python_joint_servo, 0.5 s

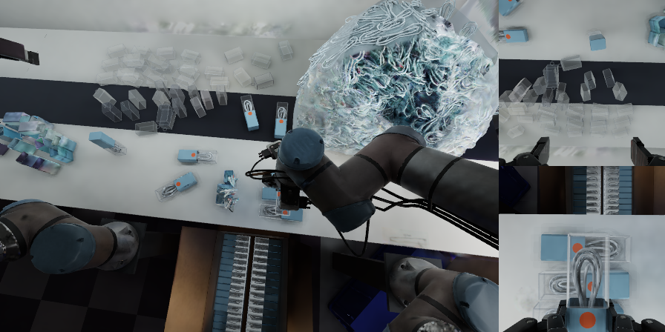R joints 134 -85 121 -125 -90 45, 236 -63 97, 0 0 -100, 1 100 0, 42. L joints 73 -126 112 -103 -82 -15, 379 535 420, 48 0 -88, 0 100 0, 87. Camera 84 -8 754, 30 9 -95, 12 -99 -6
right.servo_j([2.337, -1.486, 2.106, -2.187, -1.564, 0.782])
right.gripper.move(0.042)
left.servo_j([1.268, -2.196, 1.955, -1.803, -1.426, -0.260])
left.gripper.move(0.087)

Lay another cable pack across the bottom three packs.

right.servo_j([2.337, -1.438, 2.142, -2.270, -1.564, 0.781])
right.gripper.move(0.028)
left.gripper.move(0.088)
